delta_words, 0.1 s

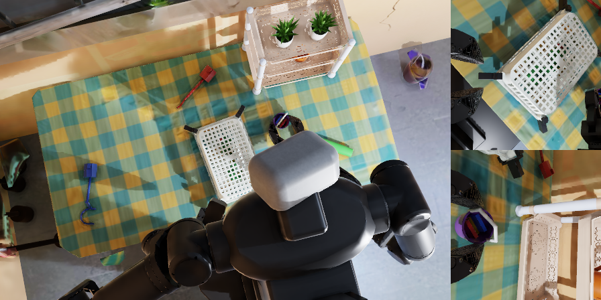R 179 1774 369, -29 52 81, 94 -1 34, 51. L -28 1690 65, 19 88 43, 91 0 -42, 35. Camera 1798, 0 99 15, 100 0 0

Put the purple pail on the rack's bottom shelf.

R left 1 up 5 tipaway 0 close 41 L right 0 open 1
